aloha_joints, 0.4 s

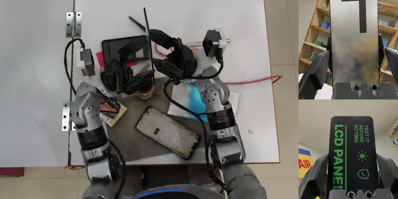R joints -37 -5 -4 19 62 17 60, 343 -19 253, 25 67 70, 94 2 -35, 72. L joints -40 0 17 9 -35 42 -65, 333 -4 234, 21 -80 56, -93 1 37, 84. Camera 88 27 905, 22 -3 -97, -14 -99 0
[-0.696, -0.003, 0.293, 0.166, -0.613, 0.725, -1.136, 1.00, -0.650, -0.083, -0.065, 0.332, 1.074, 0.302, 1.040, 0.86]

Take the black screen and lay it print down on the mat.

[-0.693, -0.002, 0.288, 0.160, -0.601, 0.727, -1.132, 1.00, -0.650, -0.083, -0.065, 0.332, 1.074, 0.302, 1.040, 0.70]
